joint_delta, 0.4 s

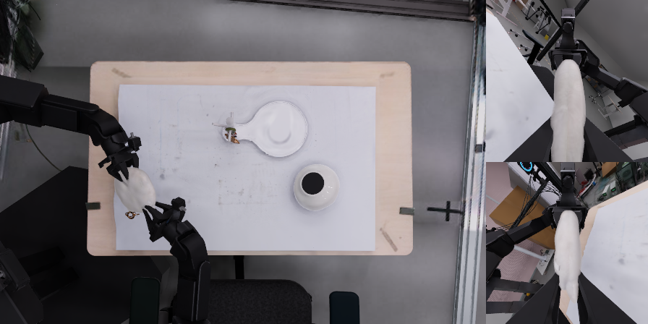R joints -65 42 74 -97 -123 23 50, 389 -34 168, -22 93 -28, 70 -5 -71, 19. L joints 52 -42 -64 96 119 -30 -42, 389 35 163, -13 -99 -4, -71 6 71, 20. Camera 623 -142 1515, 3 4 -100, 82 -57 0

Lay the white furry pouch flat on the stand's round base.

R499500500499501501495481 L502499497502501502500535
